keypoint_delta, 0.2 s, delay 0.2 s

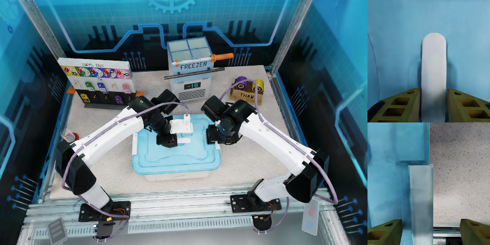R 138 754 394, -3 98 21, 100 1 8, 50. L -34 749 392, 37 93 3, 7 0 -100, 24. Camera 945, 0 85 53, 100 0 0

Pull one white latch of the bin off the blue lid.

R522504507508502500499500499 L501502500501500512503500486
